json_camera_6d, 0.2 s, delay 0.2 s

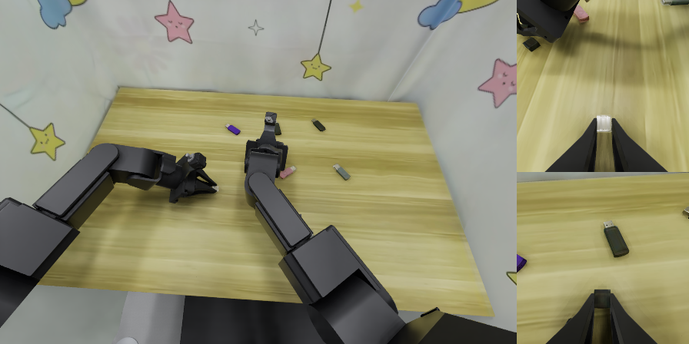R 28 -70 649, 11 -34 93, 99 14 -6, 15. L -118 40 579, 75 29 60, 5 87 -49, 14. Base. Camera 547, 1 -48 -88
{"right": {"position": [0.028, -0.070, 0.649], "rotation": [0.115, -0.928, -0.355, 0.988, 0.144, -0.059], "gripper": 0.015}, "left": {"position": [-0.118, 0.040, 0.579], "rotation": [0.665, -0.394, -0.635, 0.051, 0.871, -0.488], "gripper": 0.014}, "base": [0.000, 0.000, 0.000]}

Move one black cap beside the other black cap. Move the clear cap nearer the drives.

{"right": {"position": [0.029, -0.071, 0.649], "rotation": [0.113, -0.929, -0.353, 0.989, 0.140, -0.051], "gripper": 0.000}, "left": {"position": [-0.118, 0.042, 0.584], "rotation": [0.665, -0.394, -0.635, 0.051, 0.871, -0.488], "gripper": 0.000}, "base": [0.000, 0.000, 0.000]}
